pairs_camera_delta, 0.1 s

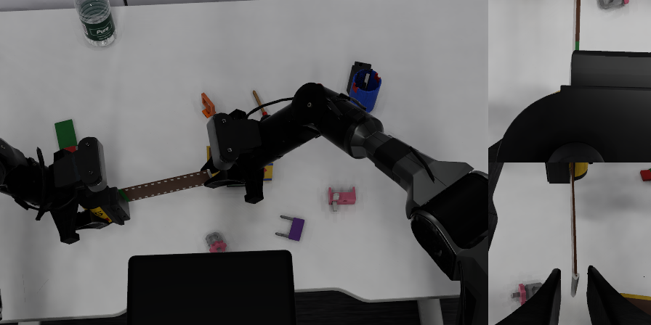R -48 19 1106, -70 42 58, -18 -88 43, 19. L -226 69 1135, 50 30 81, 18 88 -43, 49. Camera 1144, 0 -45 -89

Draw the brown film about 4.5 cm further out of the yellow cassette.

R: position x=+12 y=-6 z=-10 rotation rx=+0.0 ry=+0.0 rz=-0.1 grip=+1 | L: position x=+0 y=+0 z=+0 grip=-12
